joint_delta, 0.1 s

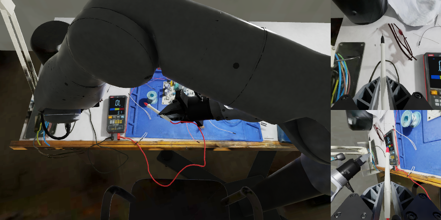R joints -54 -98 -1 -81 134 -22 -27, 237 374 133, 26 81 -52, -28 -45 -85, 10. L joints -22 -35 110 -69 -124 -12 -20, 356 623 75, 46 13 -88, -9 -98 -19, 10. Camera -69 440 762, 45 -11 -89, -23 -97 0

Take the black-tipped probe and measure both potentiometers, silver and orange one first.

R476478504532495487533490 L669511365620463471516490
